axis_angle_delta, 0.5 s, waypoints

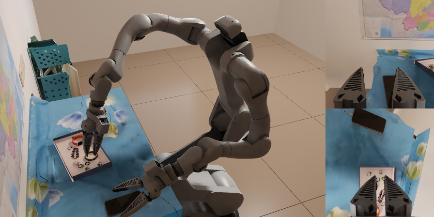R 481 25 97, 26 11 -96, 93 24 28, 29. L 423 336 95, 93 0 -38, 0 -100 0, 119. Base. Camera 525 1131 1060, -27 -78 -56, -95 33 0

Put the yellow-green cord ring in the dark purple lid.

right position: -2.4 -1.4 5.1; rotation: -0.01 -0.99 -0.13 0.4; gripper: 3.2
left rotation: 0.20 0.68 0.70 0.1
base: 0.0 0.0 0.0
